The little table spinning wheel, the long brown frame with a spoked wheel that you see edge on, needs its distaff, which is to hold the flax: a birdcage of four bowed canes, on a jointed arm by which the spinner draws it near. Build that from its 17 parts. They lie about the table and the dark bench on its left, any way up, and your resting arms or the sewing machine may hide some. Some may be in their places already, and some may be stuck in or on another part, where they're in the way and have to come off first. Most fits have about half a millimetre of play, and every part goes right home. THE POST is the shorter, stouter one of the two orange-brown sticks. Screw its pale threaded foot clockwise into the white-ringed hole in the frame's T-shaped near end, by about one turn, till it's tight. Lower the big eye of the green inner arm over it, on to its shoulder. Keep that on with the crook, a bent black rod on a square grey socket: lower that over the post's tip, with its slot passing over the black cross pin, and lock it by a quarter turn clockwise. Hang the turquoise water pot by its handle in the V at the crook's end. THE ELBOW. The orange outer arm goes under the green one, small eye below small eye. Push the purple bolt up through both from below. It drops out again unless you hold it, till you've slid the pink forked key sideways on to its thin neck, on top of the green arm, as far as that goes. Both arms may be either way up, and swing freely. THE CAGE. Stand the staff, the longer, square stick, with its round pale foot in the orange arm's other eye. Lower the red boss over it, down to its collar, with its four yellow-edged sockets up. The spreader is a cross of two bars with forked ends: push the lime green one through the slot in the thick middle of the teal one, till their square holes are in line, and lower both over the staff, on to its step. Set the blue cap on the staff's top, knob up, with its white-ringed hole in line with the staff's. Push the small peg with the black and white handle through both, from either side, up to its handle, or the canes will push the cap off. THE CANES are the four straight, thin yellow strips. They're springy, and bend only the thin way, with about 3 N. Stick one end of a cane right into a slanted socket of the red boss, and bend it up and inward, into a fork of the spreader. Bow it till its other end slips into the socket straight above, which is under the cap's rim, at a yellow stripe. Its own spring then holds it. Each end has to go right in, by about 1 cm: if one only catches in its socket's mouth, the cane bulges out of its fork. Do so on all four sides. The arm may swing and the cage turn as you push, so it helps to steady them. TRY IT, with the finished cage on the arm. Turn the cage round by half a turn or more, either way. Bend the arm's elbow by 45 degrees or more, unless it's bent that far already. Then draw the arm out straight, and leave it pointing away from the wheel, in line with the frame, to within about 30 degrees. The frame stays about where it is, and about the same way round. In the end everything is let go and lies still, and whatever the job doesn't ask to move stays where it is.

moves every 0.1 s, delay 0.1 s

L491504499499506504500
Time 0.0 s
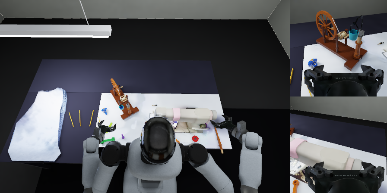C560 R625776366468558575592501539102e620738228 L424812377519559579597500477102e421764224

L483509499497511508500
L465517498494518515460
L457521496493524518460e432461529
L458523493490527523460e431453537
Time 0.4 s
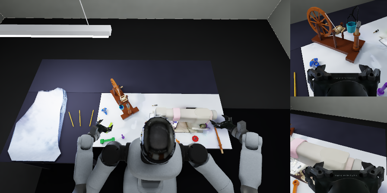C560 R625776366468558575592501539102e620738228 L418816376526566571589511456083e407758230

L467525489486528526466
L487518487484527526478
L500514484483525525488
L510520472481522523500
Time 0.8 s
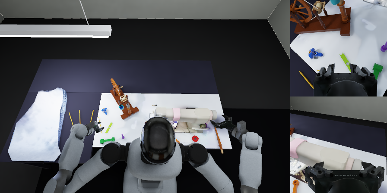C560 R625776366468558575592501539102e620738228 L408825371521587544559525423042e382740247

L511528461479520521500
L512532456481515516500
L510530459483511513500
L507522468488507508500
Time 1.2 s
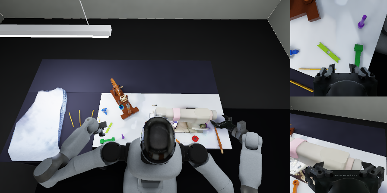C560 R625776366468558575592501539102e620738228 L412839354500599512531511405040e370729268

L506514480492505505500
L503510486495503504500
L502508490496502504500
L502506492497501503500e515565474
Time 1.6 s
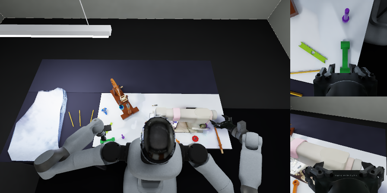C560 R625776366468558575592501539102e620738228 L414844348497600505524505403040e369729275

L502504494497500503500e516563474
L510503499e511542488
L508501502
hold
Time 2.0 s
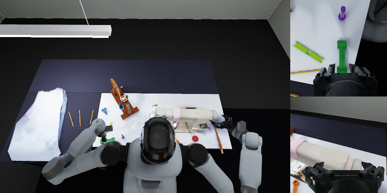C560 R625776366468558575592501539102e620738228 L414845346494600502524503403040e372745269

hold
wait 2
L504506500
L507513500
L509519499
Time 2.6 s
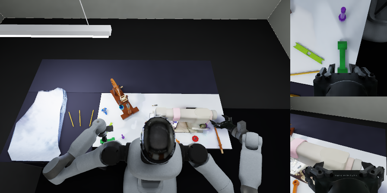C560 R625776366468558575592501539102e620738228 L416847346494600502523503403040e373748270

L508521500
L504521500
L501520499
L498515499
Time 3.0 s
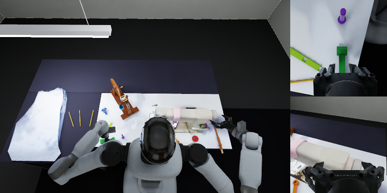C560 R625776366468558575592501539102e620738228 L418854347494600502523503403040e376754270

L499511499
L499506500500499500460
L499502500500499500460
L499501501501500500471
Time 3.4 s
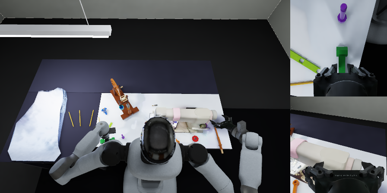C560 R625776366468558575592501539102e620738228 L418858346494600501524503403023e376756270

L499500501501500500483
L499500500500500500483
L499500500500500500483
hold
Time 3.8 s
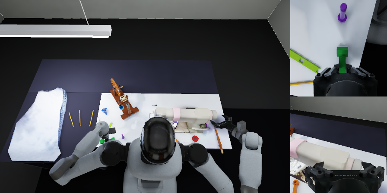C560 R625776366468558575592501539102e620739228 L417858346494600502524503403018e376755268

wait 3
R491500506503500504500 L502491501501501500490
R482500511505499508500 L503481501502502499490
R467500519508498513460e504503504 L509468503504506497490
R458499525511497516460e507505507 L513460505506509495490
R446502528510495518460 L523458508512515492490
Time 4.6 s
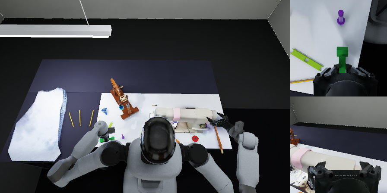C560 R616775372459546579591510541084e621741229 L419849347497600506519506402018e377753264

R440501530510494519476 L529459510516520489490e516487454
R434498530510492518488 L531463508516521489490e517485457
R434497527508492517500 L525466509516519491490
R432494524507491515500 L527467508515519490490
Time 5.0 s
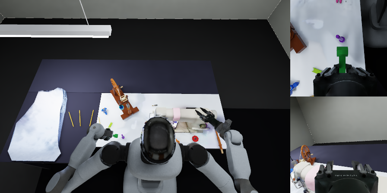C560 R593776383444522580582527550051e626747237 L431833351515596525494526404018e383749249

R431492522506490513500 L528465509516520489490e521496470
R430490518505490512500 L530468511518522488490
R430488514504489511500 L530473510518523488490
R429488510504488509500 L530484510518524488490
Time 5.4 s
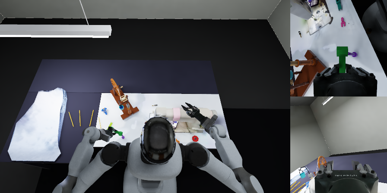C560 R567773391432505573569537562051e635752253 L445819355540583539471552419018e392748238

R430488508504488507500 L531492510519524487490
R429489502503488506500 L524499507514518489490
R429489499503487504500 L517502506510513492490e490501512
R428489495503487503500 L514501506508511494490e472474520
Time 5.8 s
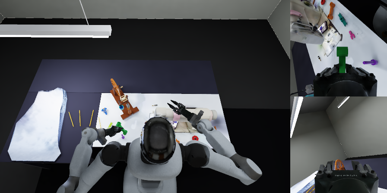C560 R536769393420494560553540575051e640760275 L457814359566563541460576448018e392750239

R429489494502487502500 L513502502507511495490
R430492489502487500500 L514503501507511494490
R431495486502487498500 L515503502508512493490e469470537
R433505480501488495500 L515503502508513494490e473479540
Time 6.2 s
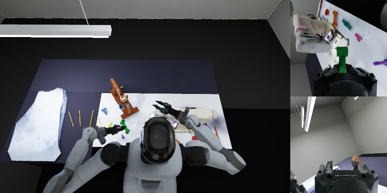C560 R509768389411495544539538584051e631777288 L464812360577552537460585466018e381742250

R436512477501488493500 L514503503508512494490
R443524473499490490500 L512502504507510495490
R449533474498492487500 L510502504506509496490e485490535
R459540474497494486500 L508501502504507497490e485483534
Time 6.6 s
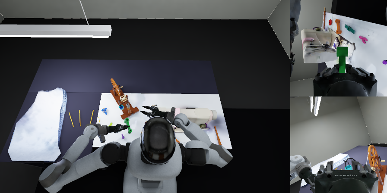C560 R489777381406507533533534588051e623788298 L469812360585543530462590480018e374738261

R468543477497497486500 L505503500503505498490
R477546480496499486500e494503515 L502503500
R482544482495499486500e497500518 Le495486514
R488539486496499488500 Le494482515
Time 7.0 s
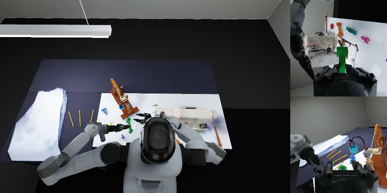C560 R477797372409531529538530587051e617792303 L471813361588539527463592486018e370734270

R491533490497500491500
R494525493498501493500
R496518495498501495500e504494516
R497509497e507492515 Le497489509
